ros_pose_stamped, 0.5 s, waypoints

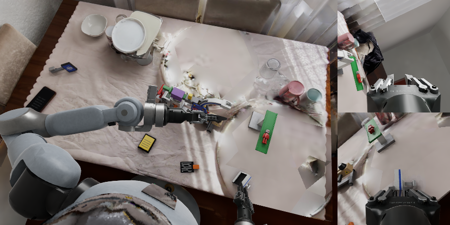R 269 -270 52, 78 14 -61, -23 -85 -48, 19. L 375 -58 357, 43 -90 -6, -33 -22 92, 28. Camera 100 -12 1011, 31 16 -94, 46 -89 0
right_pose: {position: {x: 0.2687, y: -0.2700, z: 0.0523}, orientation: {x: -0.873, y: 0.212, z: -0.402, w: 0.177}}
right_gripper: {position: 0.0190}
left_pose: {position: {x: 0.3754, y: -0.0575, z: 0.3569}, orientation: {x: 0.728, y: 0.014, z: 0.284, w: 0.624}}
left_gripper: {position: 0.0277}

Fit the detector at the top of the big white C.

right_pose: {position: {x: 0.2779, y: -0.2645, z: 0.0930}, orientation: {x: -0.873, y: 0.164, z: -0.432, w: 0.158}}
right_gripper: {position: 0.0000}
left_pose: {position: {x: 0.3752, y: -0.0576, z: 0.3570}, orientation: {x: 0.728, y: 0.015, z: 0.284, w: 0.624}}
left_gripper: {position: 0.0289}
